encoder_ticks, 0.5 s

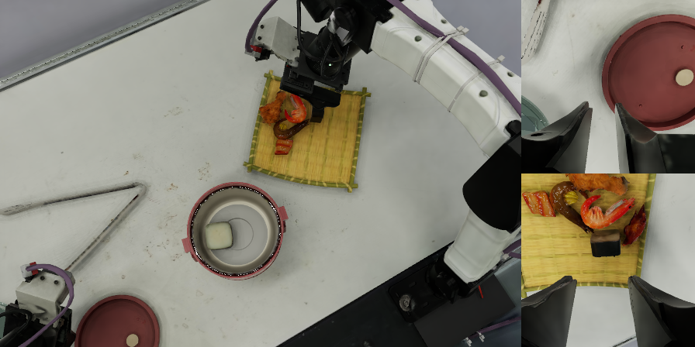R joints 6 112 102 -68 -10 -42, 399 -257 132, 20 20 -96, 77 -64 3, 49. L joints 9 75 48 -47 21 50, 243 309 75, 30 -31 -90, -70 -71 1, 22. Camera 158 2 775, 23 -14 -96, -48 -88 1
2118,3326,3208,1279,1935,1565,49,2148,2907,2592,1512,2288,2614,22

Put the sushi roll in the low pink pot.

2101,3364,3216,1280,1925,1544,48,2148,2907,2592,1512,2288,2614,22
